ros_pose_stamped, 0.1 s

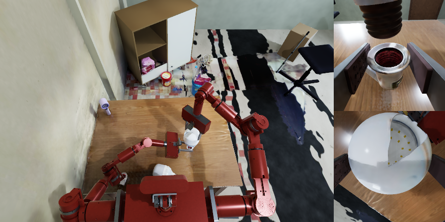R 407 -170 241, -14 3 -99, 74 66 -9, 92. L 388 -171 69, -4 -95 -30, -100 5 -1, 42. Camera -93 -12 1263, 54 -1 -84, -4 -100 -1
right_pose: {position: {x: 0.4072, y: -0.1704, z: 0.2412}, orientation: {x: -0.411, y: -0.909, z: 0.015, w: 0.070}}
right_gripper: {position: 0.0915}
left_pose: {position: {x: 0.3882, y: -0.1714, z: 0.0693}, orientation: {x: 0.554, y: -0.586, z: 0.411, w: 0.425}}
left_gripper: {position: 0.0424}

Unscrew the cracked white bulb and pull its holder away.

right_pose: {position: {x: 0.4122, y: -0.1372, z: 0.2392}, orientation: {x: -0.277, y: -0.960, z: 0.005, w: 0.034}}
right_gripper: {position: 0.0698}
left_pose: {position: {x: 0.4135, y: -0.1268, z: 0.0672}, orientation: {x: 0.593, y: -0.539, z: 0.455, w: 0.390}}
left_gripper: {position: 0.0205}
